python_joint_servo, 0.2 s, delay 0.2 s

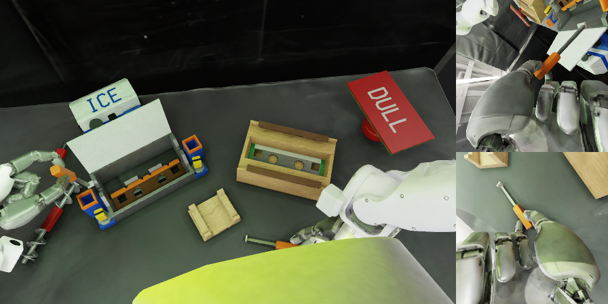R joints 96 -45 -51 98 113 -46 -31, 298 -118 17, 34 69 -64, 93 -36 10, 14, tips -43 -83 196, -42 -103 195, -25 -78 96, -5 -80 91, 14 -87 81. L joints 110 -79 -54 98 -40 -26 32, 459 287 201, 35 -84 -42, 93 35 8, 14, tips -43 83 193, -43 105 193, -26 76 99, -5 79 94, 13 84 83. Camera 167 43 784, 44 -7 -90, -16 -99 0
right.servo_j([1.684, -0.782, -0.892, 1.708, 1.965, -0.801, -0.533])
right.gripper.move(0.014)
right.move_thumb(-0.043, -0.083, 0.196)
right.move_index(-0.042, -0.103, 0.195)
right.move_middle(-0.025, -0.078, 0.096)
right.move_ring(-0.005, -0.080, 0.091)
right.move_little(0.014, -0.087, 0.081)
left.servo_j([1.920, -1.381, -0.948, 1.703, -0.696, -0.454, 0.563])
left.gripper.move(0.014)
left.move_thumb(-0.043, 0.083, 0.193)
left.move_index(-0.043, 0.105, 0.193)
left.move_middle(-0.026, 0.076, 0.099)
left.move_ring(-0.005, 0.079, 0.094)
left.move_little(0.013, 0.084, 0.083)

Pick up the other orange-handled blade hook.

right.servo_j([1.722, -0.803, -0.894, 1.746, 1.988, -0.825, -0.506])
right.gripper.move(0.000)
left.gripper.move(0.000)
